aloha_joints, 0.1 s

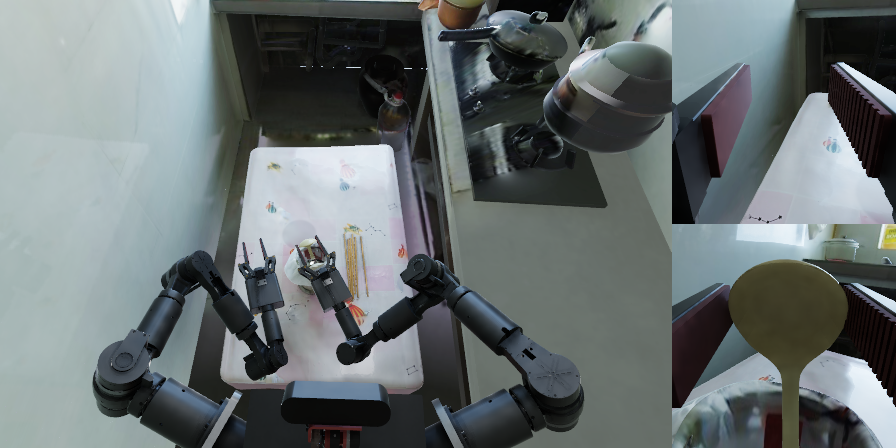R joints -15 103 -22 -73 -23 95 122, 508 106 237, 87 48 12, 47 -88 9, 60. L joints 15 78 26 -113 -14 140 -146, 487 273 254, 94 33 -5, 33 -94 -6, 45. Camera -117 -5 1370, 53 2 -85, 3 -100 0
[0.265, 1.358, 0.452, -1.979, -0.245, 2.446, -2.548, 0.53, -0.256, 1.801, -0.392, -1.282, -0.406, 1.650, 2.122, 0.70]

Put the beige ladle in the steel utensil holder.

[0.267, 1.365, 0.445, -1.971, -0.246, 2.447, -2.553, 0.52, -0.339, 1.816, -0.382, -1.202, -0.473, 1.610, 2.135, 0.65]
